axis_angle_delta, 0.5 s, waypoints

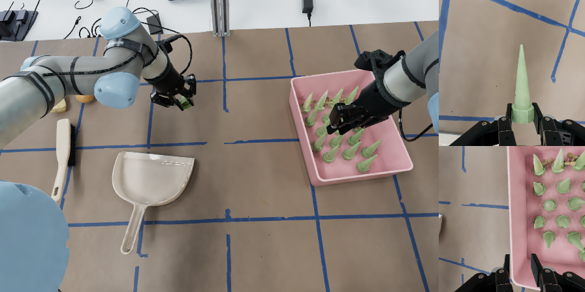R 490 -275 186, -1 35 -94, 6 -94 -35, 32. L 635 107 102, 0 -29 -96, 24 -93 28, 31. Camera 177 -14 797, 42 3 -91, -2 -100 -5

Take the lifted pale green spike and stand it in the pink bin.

right position: 4.7 16.0 4.3; rotation: 0.99 0.06 -0.09 26.6
left position: -5.9 -7.3 3.5; rotation: -0.27 -0.42 -0.86 59.1; gripper: 0.0
